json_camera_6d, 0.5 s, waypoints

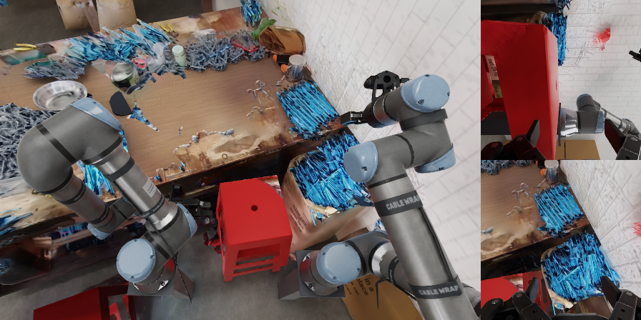R 368 -116 832, 0 6 100, 100 0 0, 87. L -117 199 1078, 100 4 0, 2 -51 -86, 87. Camera 1061, 2 -51 -86
{"right": {"position": [0.368, -0.116, 0.832], "rotation": [-0.003, -0.998, 0.056, 1.000, -0.004, -0.003], "gripper": 0.087}, "left": {"position": [-0.117, 0.199, 1.078], "rotation": [0.032, -0.859, 0.511, 0.019, -0.510, -0.860], "gripper": 0.087}}

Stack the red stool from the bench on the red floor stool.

{"right": {"position": [0.368, -0.116, 0.832], "rotation": [-0.003, -0.998, 0.056, 1.000, -0.004, -0.004], "gripper": 0.087}, "left": {"position": [-0.117, 0.190, 1.063], "rotation": [0.032, -0.859, 0.511, 0.019, -0.511, -0.859], "gripper": 0.088}}
